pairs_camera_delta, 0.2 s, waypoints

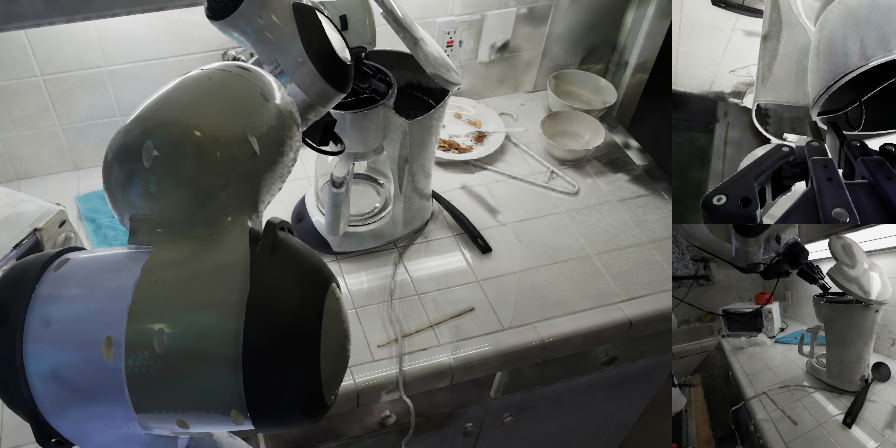R 65 -200 977, 52 12 84, -68 -54 50, 12. Camera 908, 0 -68 -73

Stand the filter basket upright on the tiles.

position x=+2 y=+5 z=+5 rotation rx=+0.0 ry=+0.1 rz=-0.1 grip=+1
